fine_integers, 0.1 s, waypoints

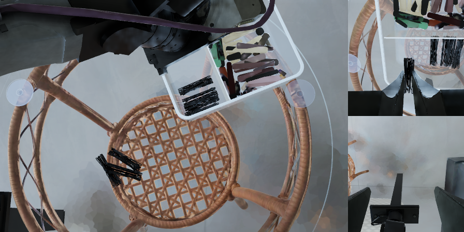R 275 -439 323, 50 0 -87, 2 -100 1, 87. L 248 23 87, 25 -35 -90, -92 -38 -11, 10. Camera 13 -29 700, 21 9 -97, 2 -100 -9
27540,-43881,32279,30292,295,8111,8700,24822,2255,8705,24142,-16559,6214,1010

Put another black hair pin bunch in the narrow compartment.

27548,-43879,32302,30288,285,8129,8700,25593,1417,8879,23723,-16707,6456,0
